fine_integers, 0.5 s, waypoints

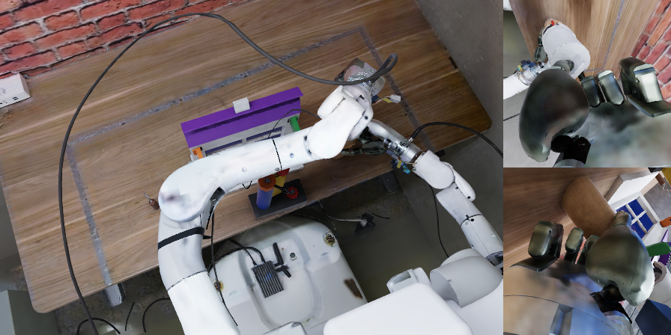R 442 -273 82, 28 94 -17, -96 29 0, 68, tips 37 -123 244, 36 -209 245, 32 -140 150, 53 -143 142, 67 -149 120. L 451 -266 329, 0 -1 -100, 76 -66 1, 9, tips -3 155 233, -4 176 232, 4 149 142, 22 153 132, 41 163 118. Camera 101 162 1357, 28 -12 -95, -39 -92 0
44169,-27332,8182,-11000,14697,9213,6801,3668,-12338,24387,3570,-20861,24477,3163,-14004,14986,5323,-14336,14237,6696,-14895,11957,45058,-26650,32855,28526,13012,17,924,-320,15534,23309,-366,17566,23196,409,14935,14232,2204,15318,13207,4071,16253,11831

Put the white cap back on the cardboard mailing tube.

44178,-27361,8191,-11006,14700,9201,2420,3672,-12334,24387,3573,-20851,24477,3158,-14010,14977,5322,-14337,14235,6695,-14895,11956,44943,-26848,31341,28517,13003,35,0,-321,15524,23315,-358,17540,23183,406,14940,14227,2207,15313,13213,4071,16253,11830
